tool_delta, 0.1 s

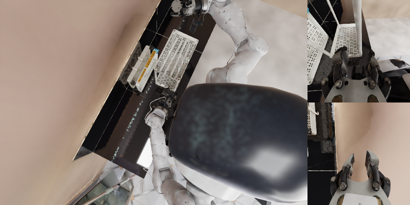R 98 662 592, -97 -1 -23, 0 -100 1, 34. L 123 946 227, 48 30 83, 87 -2 -49, 55. Camera 1062, 0 99 16, 100 0 0

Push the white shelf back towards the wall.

R500500500500500500501 L498503501499499501501
